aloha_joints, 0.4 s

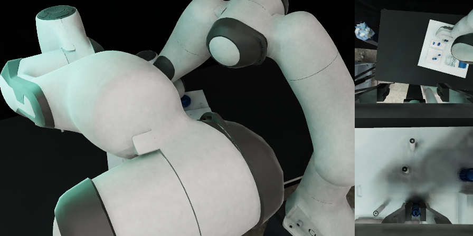R joints 33 40 -7 -116 10 155 79, 529 5 19, 0 -1 -100, -26 -97 0, 11. L joints 1 -39 -1 -158 0 120 45, 332 249 330, 2 1 -100, 0 -100 -1, 78. Camera -301 328 961, 61 -32 -72, -46 -89 0
[0.010, -0.684, -0.016, -2.756, 0.000, 2.090, 0.785, 1.00, 0.583, 0.697, -0.121, -2.022, 0.180, 2.709, 1.380, 0.15]

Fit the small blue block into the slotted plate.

[0.010, -0.684, -0.016, -2.756, 0.000, 2.090, 0.785, 1.00, 0.601, 0.620, -0.137, -2.052, 0.167, 2.663, 1.394, 0.00]
